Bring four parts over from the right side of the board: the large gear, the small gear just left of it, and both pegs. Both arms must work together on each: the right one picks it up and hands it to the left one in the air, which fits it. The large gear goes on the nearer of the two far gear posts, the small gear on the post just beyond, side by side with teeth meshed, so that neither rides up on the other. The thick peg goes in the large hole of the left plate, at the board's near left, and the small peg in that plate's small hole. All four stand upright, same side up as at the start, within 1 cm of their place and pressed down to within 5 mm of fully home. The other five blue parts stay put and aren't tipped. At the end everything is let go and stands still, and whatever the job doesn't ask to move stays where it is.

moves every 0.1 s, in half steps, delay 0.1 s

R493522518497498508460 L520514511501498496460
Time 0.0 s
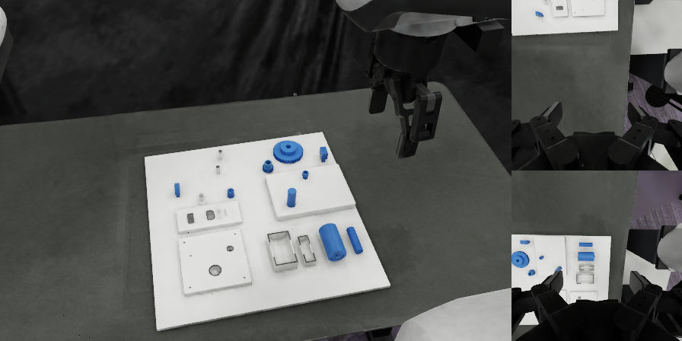C546 R541606371502600496523495403085e564517258 L418601348499600501517501401085e441518231

R485544535494496520460 L540528523503496489460
R479566552492494528460 L561544532504494484460
R476586561487492533460 L574560537501494482460
R475598565485492533472 L579568539501492482467
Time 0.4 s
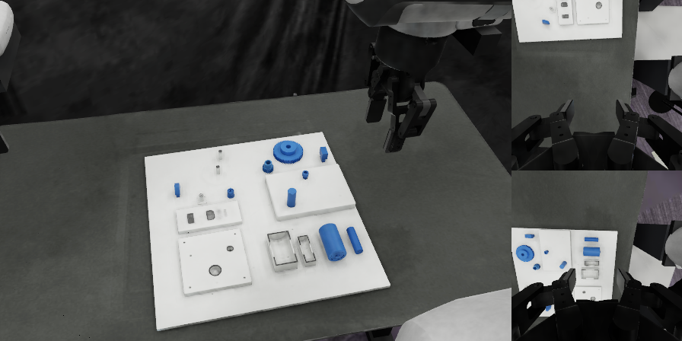C546 R540609375493600496524498403047e565516263 L422602351503600504518504402049e440518232

R479580552484494524485 L564560530499492484480
R477576557486494523500 L562558531499492484493
R473572561487492527500 L564556532500492483500
R470574569489490531500 L572560535501490482500
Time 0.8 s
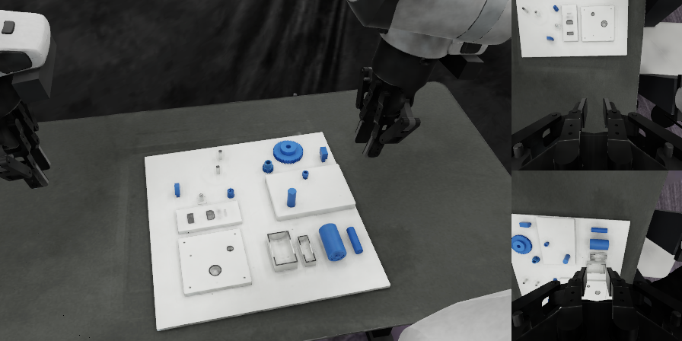C546 R537620382479597490527496404026e564511278 L431609357510599506520504402022e438515237

R479564558490492524500 L561552527500492486500
R483570562489492523500 L564556527499492484500
R479574564489492523500 L567556530500492483500
R476582569489492528500 L571562534501490482500
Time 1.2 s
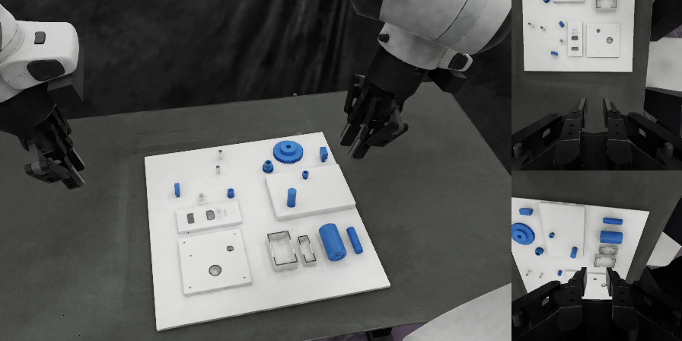C546 R534629389465593485531497405026e562510295 L440615361518598509523504403022e436513243

R482572558490492521500 L558554527500492486500
R483576559489492523500 L559558525499492484500
R480576559487490524500 L562558528499492484500
R476578564487490530500 L569560532500492483500
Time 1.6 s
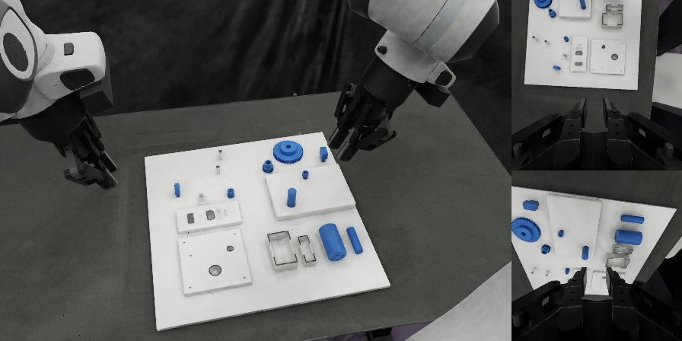C546 R531638397454587482533498406026e557512312 L448621366525596511527504404022e435511251

R483566554487492524500 L557554525500496486500
R486572557489492525500 L557556528500496486500
R485574561489492528500 L558556532501496484500
R480578565487490533500 L565558539503496483500
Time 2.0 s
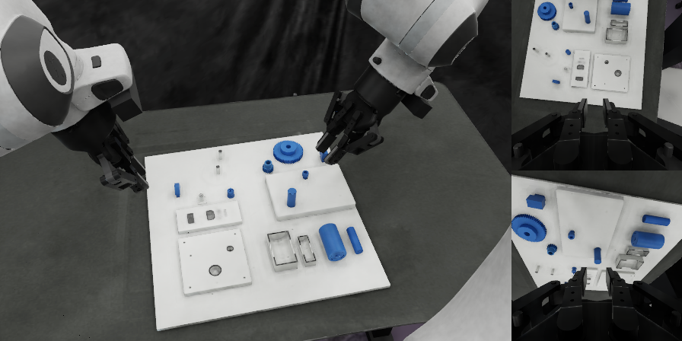C546 R527647404444580477536498407026e552518328 L457627370532594514531504405022e434510259

R485566555490492527500 L554550534501498487500
R486564551490492524500 L557554539501498487500
R483558545492492523500 L561558544501496484500
R480550542492494525500 L567562549503496483500
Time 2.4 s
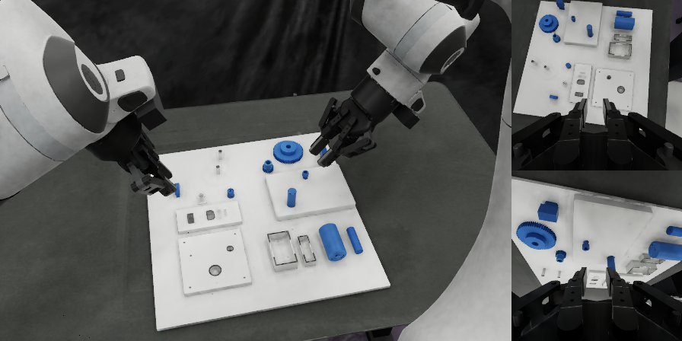C546 R526656411436572472539499408026e550528343 L466632374538591517534503406022e435510268

R485536533494496520500 L569568552503496483500
R492524523497496514500 L572572555503494483500
R494514514499498510500 L571572556503494483500
R493504507499498507500 L569572555503494486500
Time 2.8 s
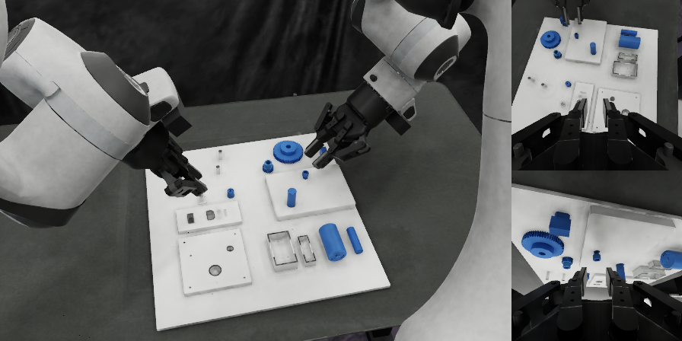C546 R525661415432567469541499409026e550534350 L476639380547586521537502407022e438511281

R493500504499498507500 L565568554503494486500
R493500501499498507500 L558560547503496489500
R496502501499500507500 L550552541503496492500
R500506503 L538542532503496494500
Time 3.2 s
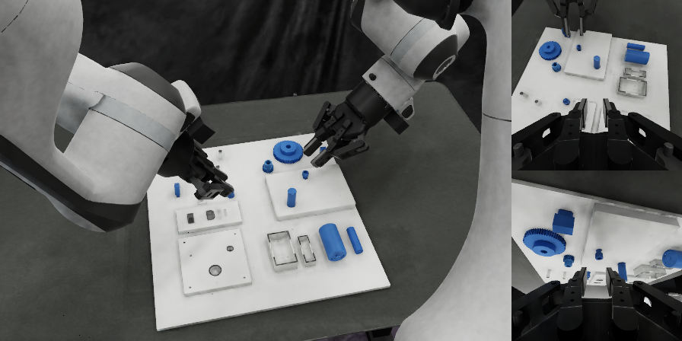C546 R524661415431565468542500409026e551535351 L485647385554581523540500408022e443514293

R501508501 L531536528503498494500
R501506501 L527532524
L524528518501498496500
L523526517
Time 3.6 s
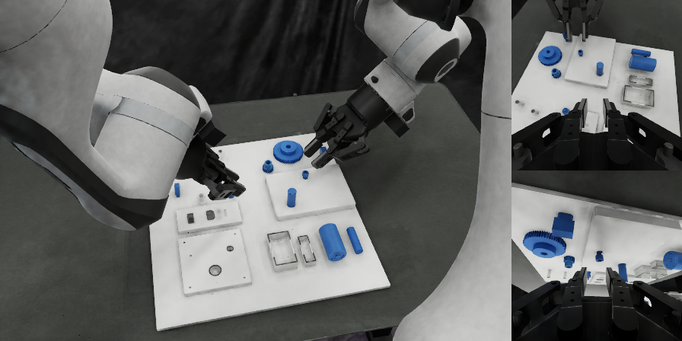C546 R524662415430564468541500409026e551536352 L489650389556579525541500409022e445517299

R497496500 L523526514501498496500
R499496499 L523526514
L523528514501500496500
L520526511
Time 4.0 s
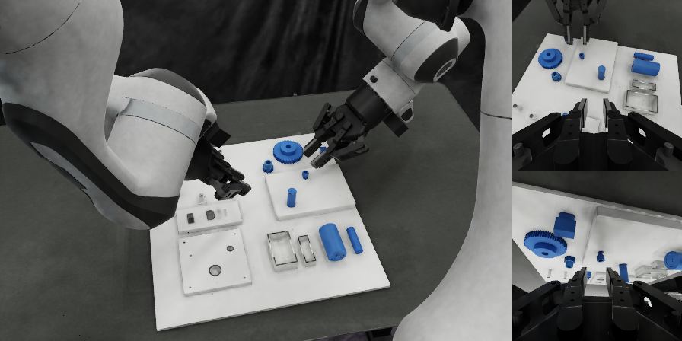C546 R524662416430564468542500409026e551536352 L492652390557578526542499409022e446518301

L516522510
L513518507
L511516506
L510514504
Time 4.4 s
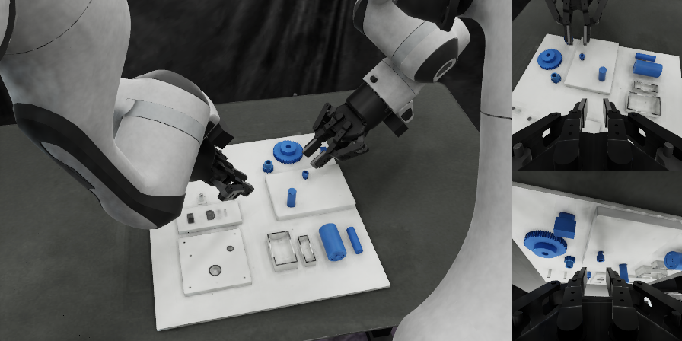C546 R524662416430564468542500409026e551536352 L493653391558577526542499409022e447519303

L510514504
L508514503
L506510503
L503506503
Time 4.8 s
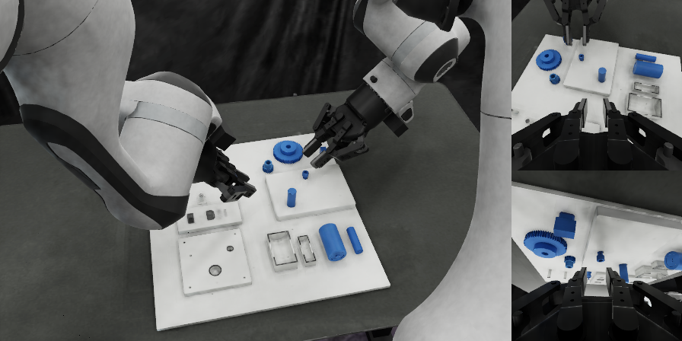C546 R524662416430564468542500409026e551536352 L494654391558577526542499409022e447519304

hold
hold
L497496500
L496496499
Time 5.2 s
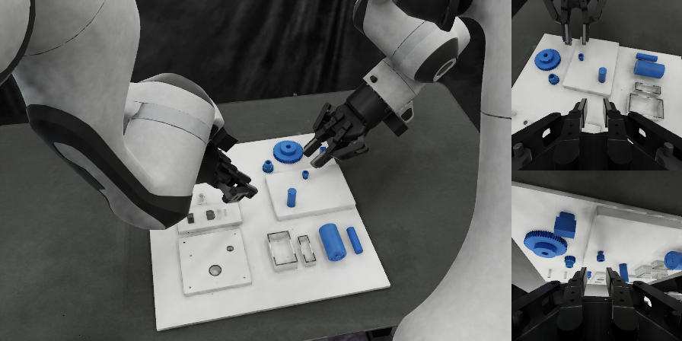C546 R524662416430564468542500409026e551536352 L494655392558577526542499409022e448520305

L497496497
L497496497
L497496497
L497496497
L500496497
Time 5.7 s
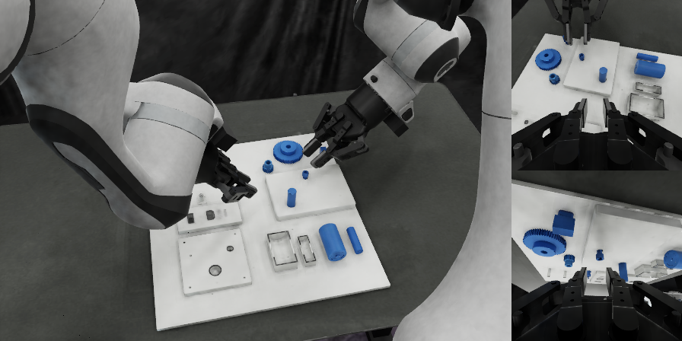C546 R524661415430564468542500409026e551536352 L494655392558577526542499409022e447520305

L500496497
L500496497
R499512499 L500496497
R497520494 L500496497
R497524494 L500496497
R496530496501498499500 L499498496
R497532500 L499498496
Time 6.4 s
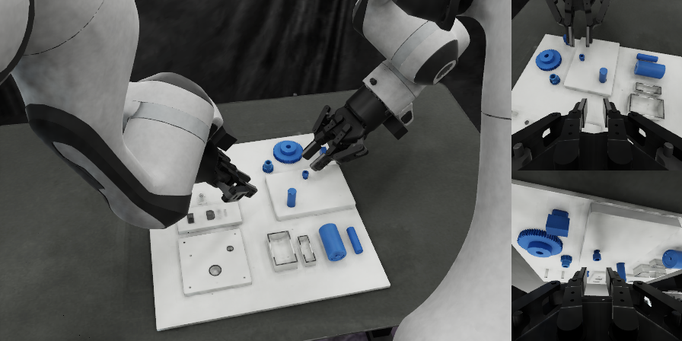C546 R523662414430563467542499409026e551536352 L494655392558577526542499409022e447520305

R496534501 L499500496
R496538501 L499500496
R497536503 L499500496
R499536507 L499500496
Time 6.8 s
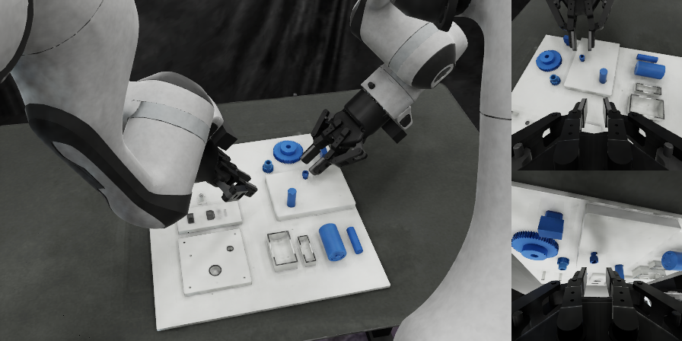C546 R523663413431564467542498409026e550536352 L494654392558577526542499409022e447520305

R499536510 L499500496
R499532510
R499528510
R497526511
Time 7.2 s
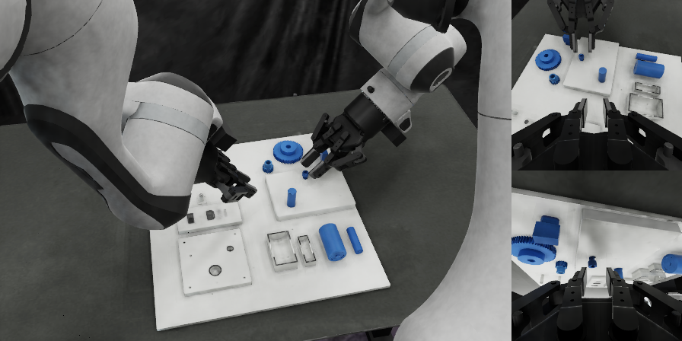C546 R523665412431564467541498409026e550537352 L494654391558577526542499409022e447520304

R497524511
R497524511
R497524511
R499522510
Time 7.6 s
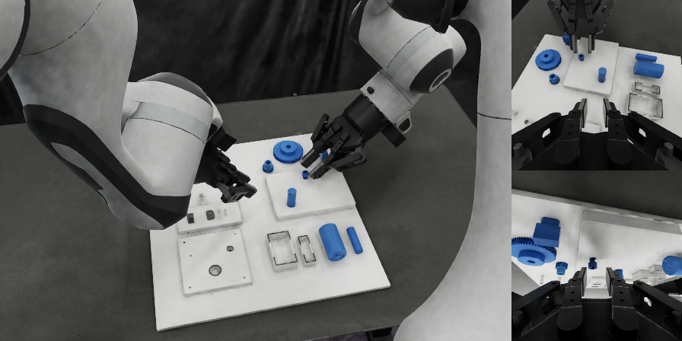C546 R523666412431564467542499409026e550537353 L494654391558577526542499409022e447520304

R499516510
R501508510
R501500510
R503496508
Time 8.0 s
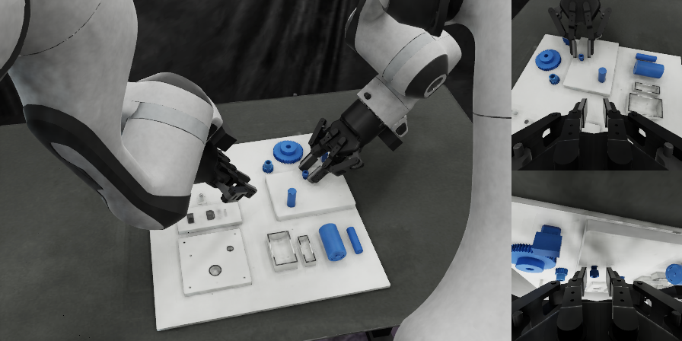C546 R522669413431565467543500410026e550539354 L494654391558577526542499409022e447520304

R503494503
R501494499
R501496496
R499496496
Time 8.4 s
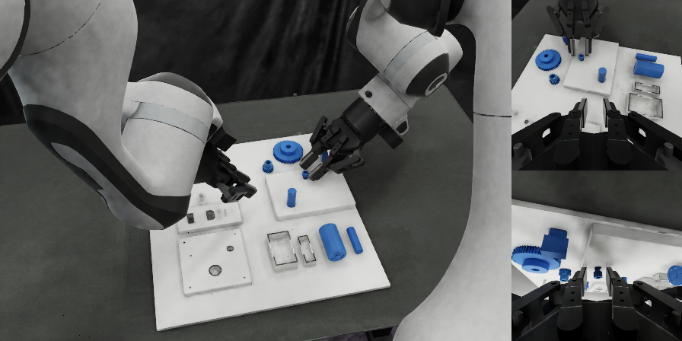C546 R523669414431565468542501409026e550539355 L494654391558577526542499409022e447520304

R497496494
R497496494
R500496494
R500496494
R501496496
R501496496
R501496496
R501496496
R503498497
R503498497
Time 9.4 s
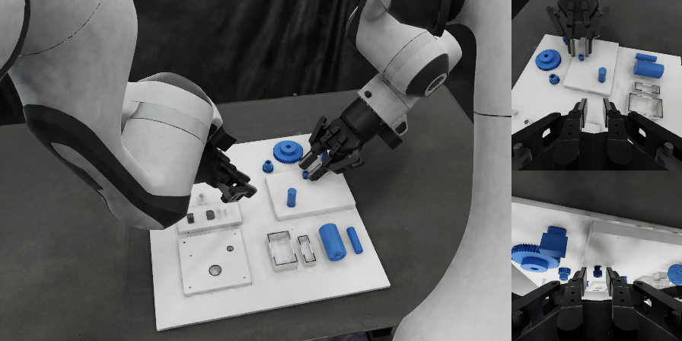C546 R522668414430564468542500409026e550539355 L494654391558577526542499409022e447520304

R503498497
R503498497
R503498497
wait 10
R497502500
R496502499
R496502499
R496502499
R496500499
R496500501
R496500501499500499474
R496500501499500499474
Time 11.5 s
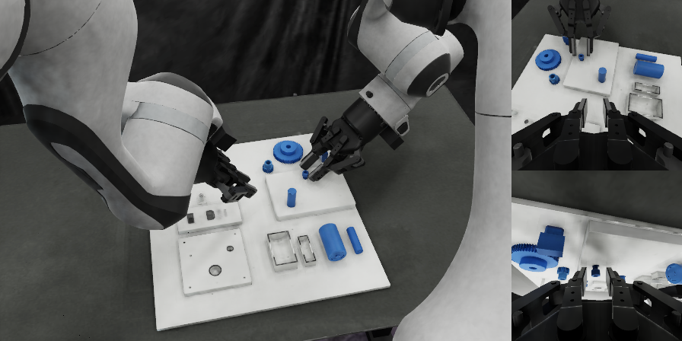C546 R523668413430564468542500409025e551539354 L494654391558577526542499409022e447520304

R497500500499500499476
R499502501499500499489
R499502501500500500488
R499502501500500500488
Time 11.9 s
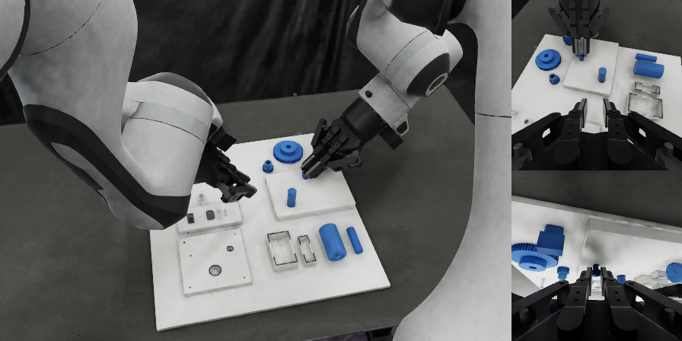C546 R522668413431564467542500409011e550538354 L494654391558577526542499409022e447520304

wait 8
R499488501
R500474500
R500458500
R500444500
R501440499
R501440499
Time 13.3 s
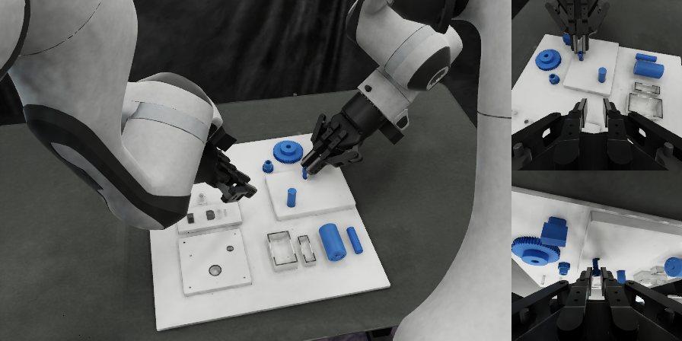C546 R522665414431565467543499410011e551537353 L494654391558577526542499409022e447520304

R504452496
R507466490
R493476473
R479482459
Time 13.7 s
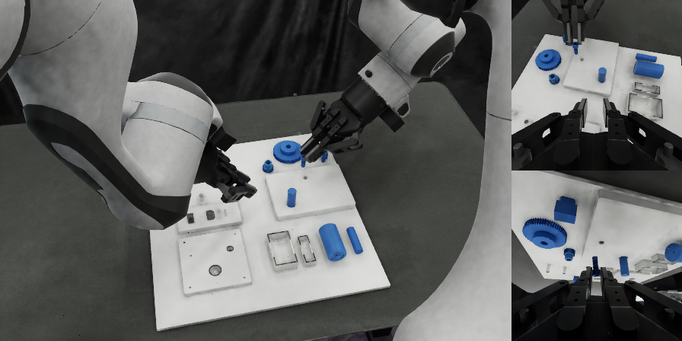C546 R521658415431565467543500410011e551534350 L494654391558577526542499409022e447520304

R459482442
R445478431
R449480441
R452478446503506500490
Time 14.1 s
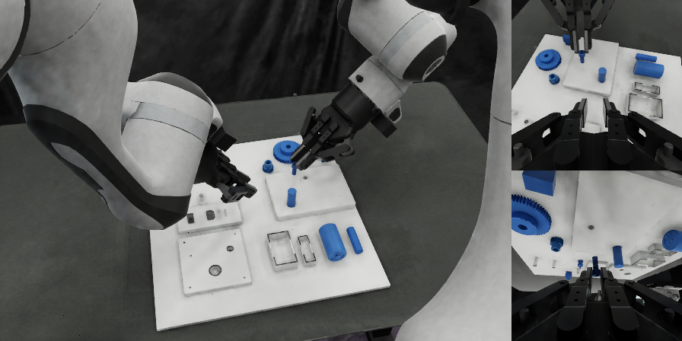C546 R515657407432564464545498411011e549531346 L494654391558577526542499409022e447520304

R457480455504508501490
R465482462504508501490
R470484468504508501490
R476488476504508501490
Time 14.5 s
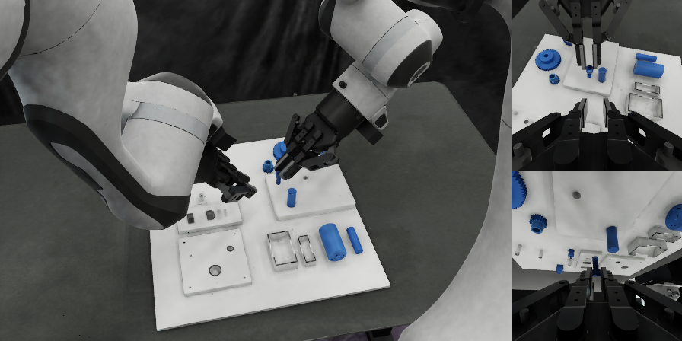C546 R508655400433564463546498411011e548527341 L494654391558577526542499409022e447520304

R480490483504508501490
R484490487504510501490
R486492489504510501490
R486492489504508501490
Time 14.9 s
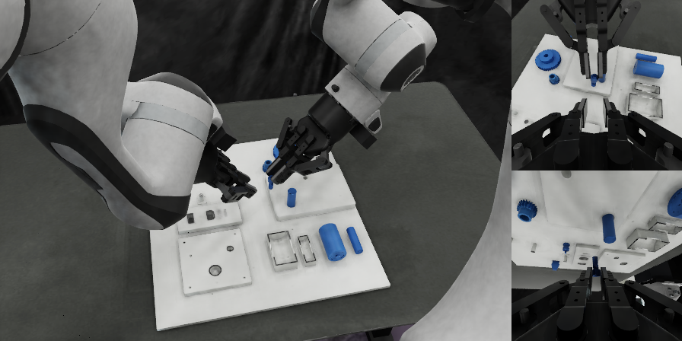C546 R505654397433564464546498411011e547525338 L494654391558577526542499409022e447520304

R486492489504508501490
R486492489504508501490
R489492494504508501490
R494492497504508501490
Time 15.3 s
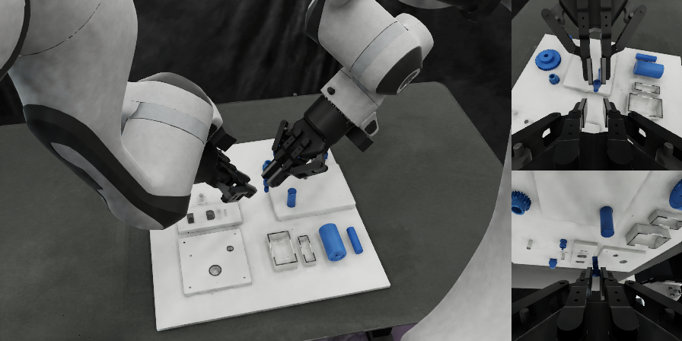C546 R503653394433564464546498411011e547524337 L494654391558577526542499409022e447520304

R497494500504508501490
R500494503504508501490
R499496504504508501490
R499496504504508501490
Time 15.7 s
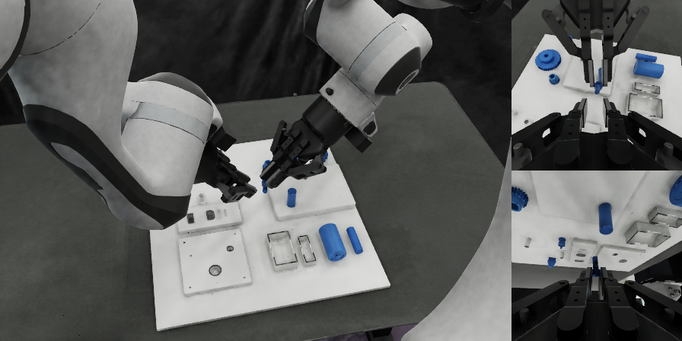C546 R503653394432564464546498411011e547523336 L494654391558577526542499409022e447520304

R499496501501506501490
R500496500
hold
hold
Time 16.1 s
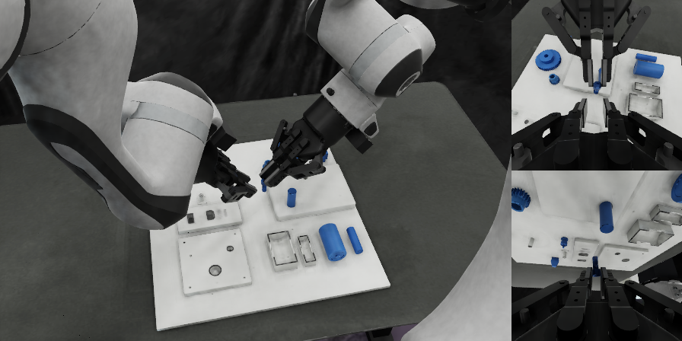C546 R502653394431564467543499410011e547523335 L494654391558577526542499409022e447520304

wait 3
L508504503
L514504506
L517504506
L520506506
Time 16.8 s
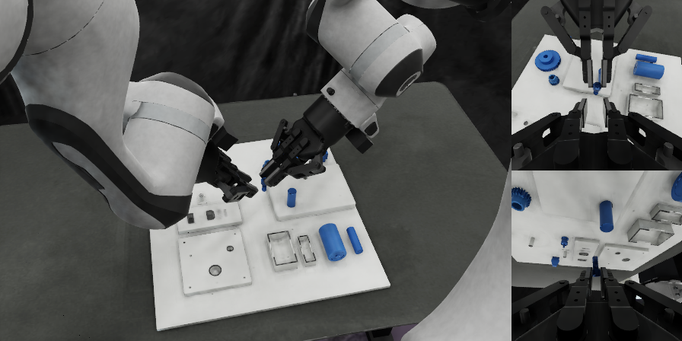C546 R502652394431564467543499410011e547522335 L495655392559577526541499409022e448520305

L520506506501498501500
L518506507
L514504506
L511502506
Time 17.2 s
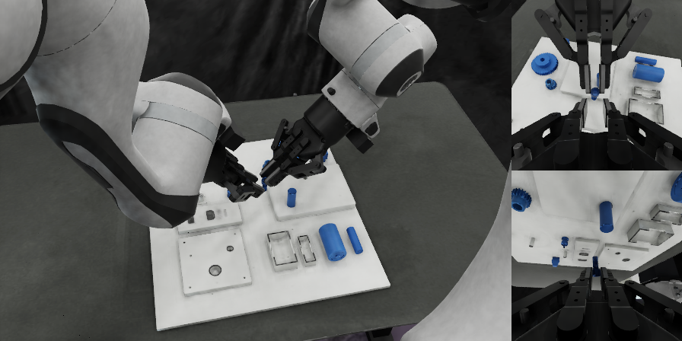C546 R503652394431564467543499410011e547522335 L497655392559577525540499409022e449521306

L510502507
L508500506501494501500
L506500503501494501500
L504500501
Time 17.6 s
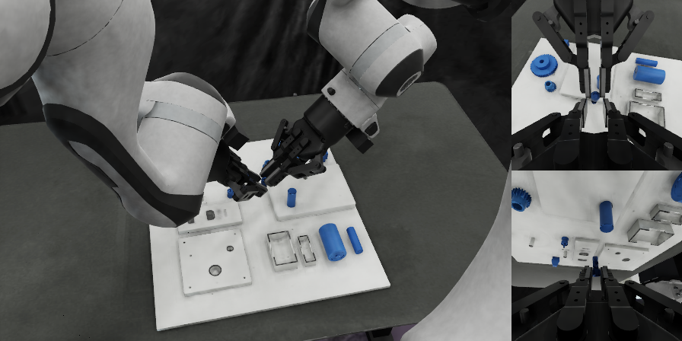C546 R503652394431564467543499410011e547522335 L498655393559577525540499409022e449521306

hold
hold
hold
hold
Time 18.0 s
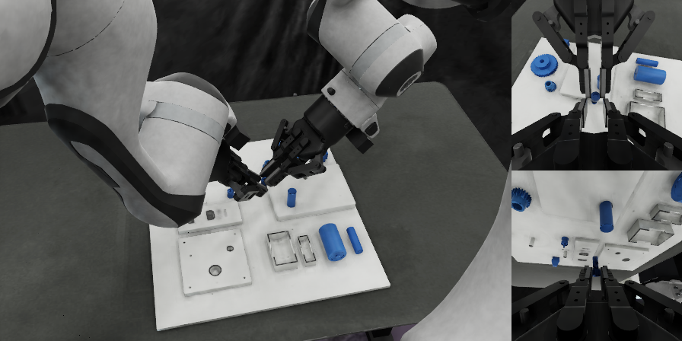C546 R503652394431564467543499410011e547522335 L499656393558577525541499409022e449521307

hold
hold
L499500504
L500500503
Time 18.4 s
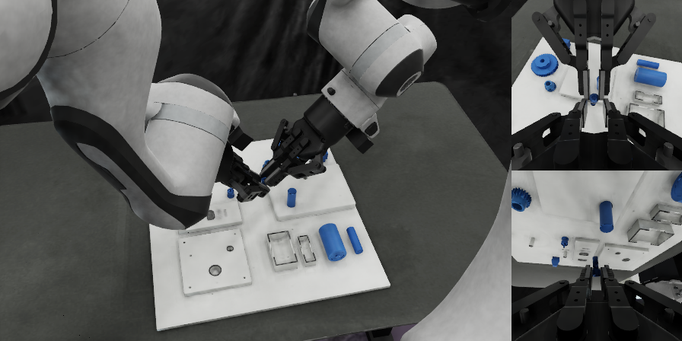C546 R503652394431564467543499410011e547522335 L499656393558577527543499410022e450521306

hold
hold
hold
hold
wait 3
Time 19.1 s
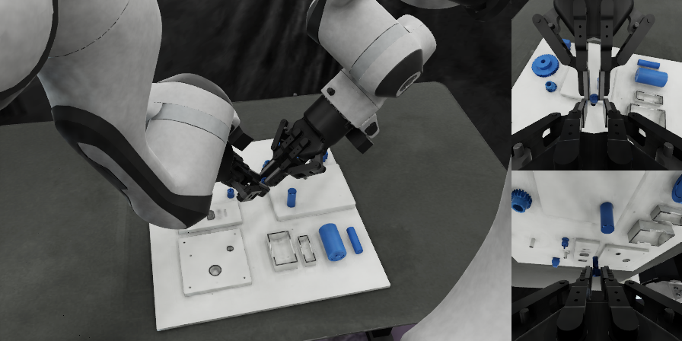C546 R503653395431564467543499410011e547523335 L499656393558577527543499410022e450521307

hold
hold
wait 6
L500500500500500500478
L500500500500500500478
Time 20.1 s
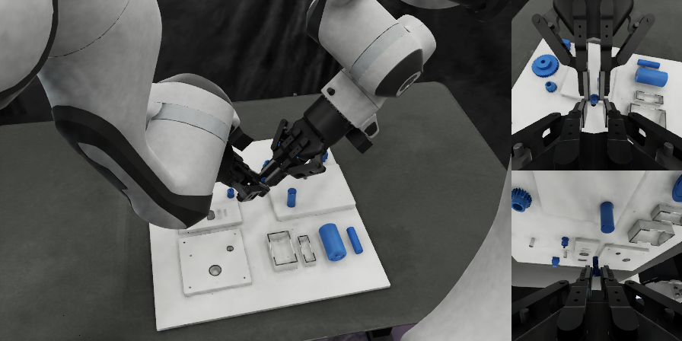C546 R502653395431564467543499410011e547523335 L499656393558577527543500410021e450521307

L500500500500500500479
L501500499500500500489
L501500499500500500488
L500500500500500500488
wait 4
R500500500501500499521
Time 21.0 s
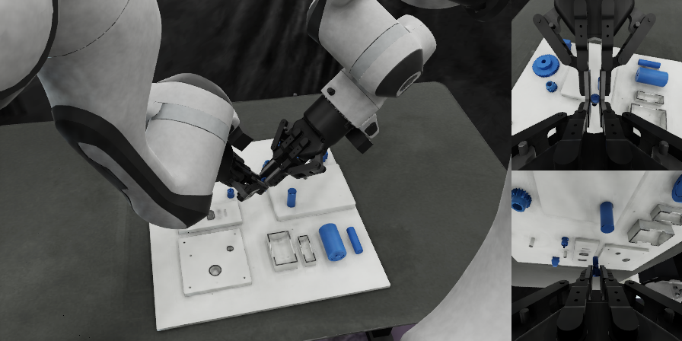C546 R503653394431564467543499410011e547523335 L499656393558577527543500410012e450521307

R500500500501500499521
R500500500501500499521
R501500499501500499511
hold
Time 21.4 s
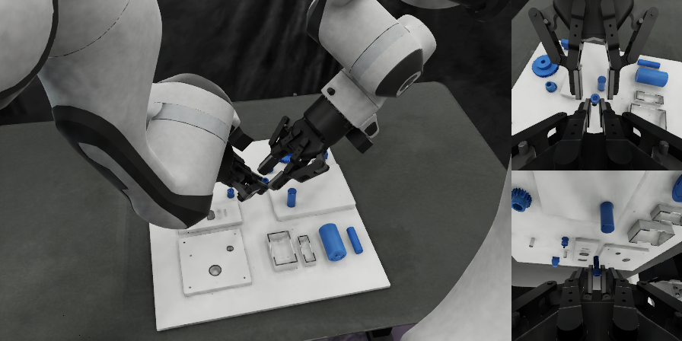C546 R503653395431564467543499410032e547523335 L499656393558577527543500410012e450521307

hold
hold
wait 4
R517482506
R535466513
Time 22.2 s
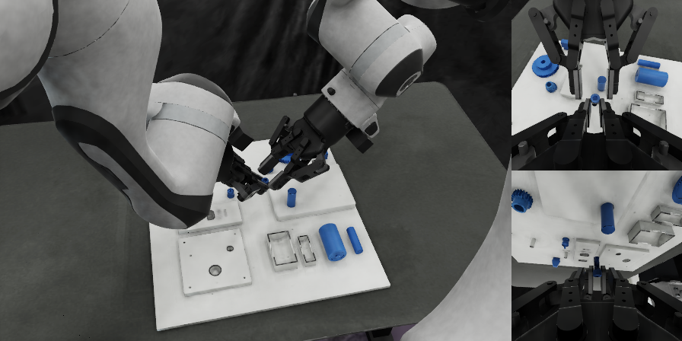C546 R503653395431564467543500410032e547523335 L499656393558577527543500410011e450521307

R551486514
R559506514
R562530508 L484500479492500503490
R561550504494500506500 L470500456483500509490
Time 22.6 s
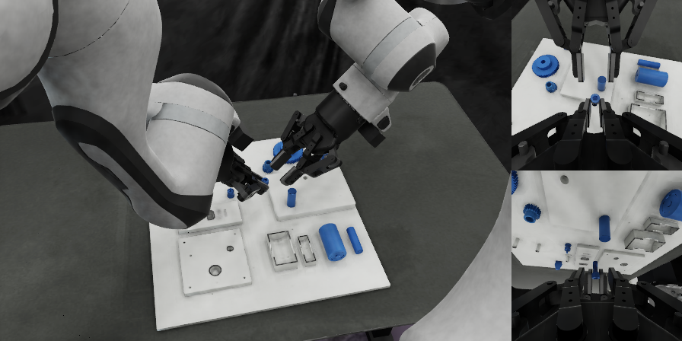C546 R509652397432567469543501410032e549522335 L499656393558577527543500410011e450521307

R542546500494500506500 L453500431473502513490
R524534499493498504500 L440498410466500517490
R508518503494498506500 L438490398466500517490
R499504507496498504500 L443494398469500514490
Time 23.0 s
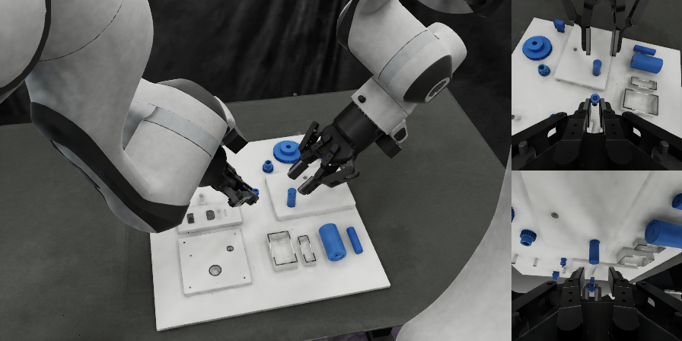C546 R516658396432566469542501409032e550524338 L494658388552583518543492410011e449521305

R497498508496498504500 L450502405475500511490
R496498507496498504500 L457510415479500510490
R499502507 L465514425482502507490
R501506504 L476508442486502506490
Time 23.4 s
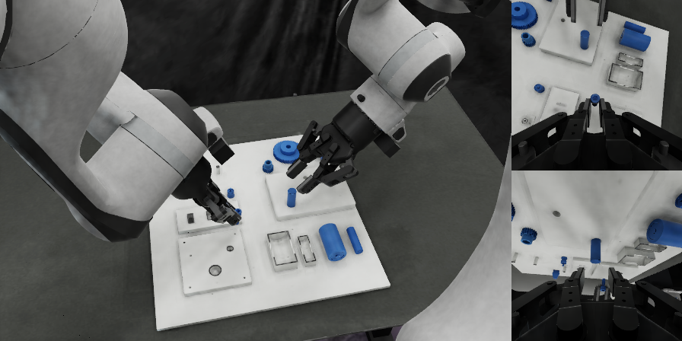C546 R515657397431565468543501410032e550525339 L487660379547588509544485411011e447518301

R504506501 L484508456490502504490
R503504500 L490508467492500503490
R503500500 L493512473493500501490
L494516475494500503490
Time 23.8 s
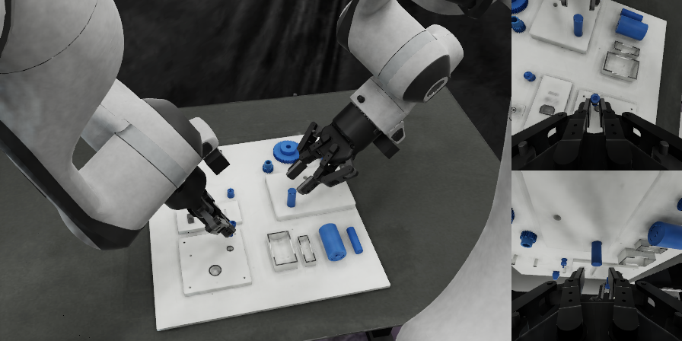C546 R516659397431564467543500410032e550526341 L485663375546588506544483412011e447518302

R500496500 L496520476
R500496497 L496524479
R500496497 L496524482
R500496497 L499520484
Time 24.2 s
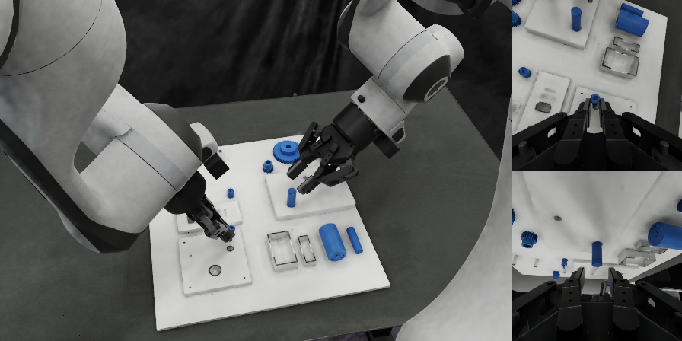C546 R516659397431564467543500410032e550526341 L485665374546589504544482412011e447519303

R500496497 L500514489
R500496497 L500508492
R499496499 L501504493
R499496499 L501502493
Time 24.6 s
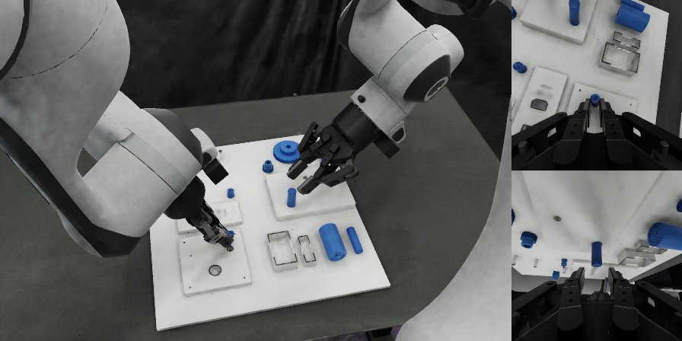C546 R516659397431564467543500410032e550526341 L485666373546589504544481412011e447519304

R499496499 L501502493
R499496499 L501502493
R499496499 L500502494
R499496499 L497502494
R500496497 L497502494
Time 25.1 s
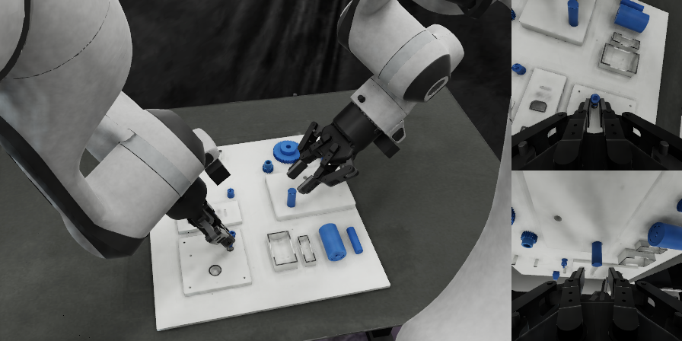C546 R516658398431564467543500410032e550526341 L485666373545589504544482412011e448519304

L497502494
R499500496 L497502494
R499500496 L497500497
R500502494
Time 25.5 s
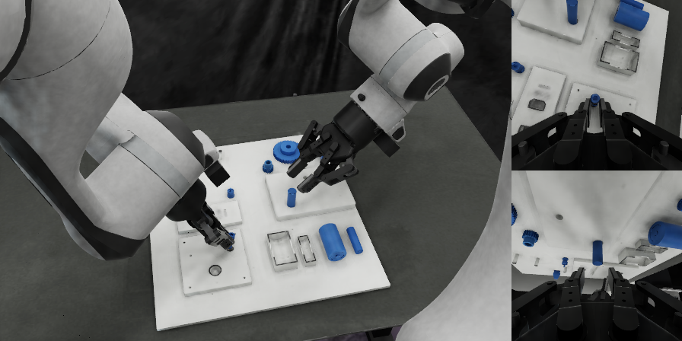C546 R516658398431564467543500410032e550526341 L485667372545589504544481412011e448520304

hold
hold
hold
hold
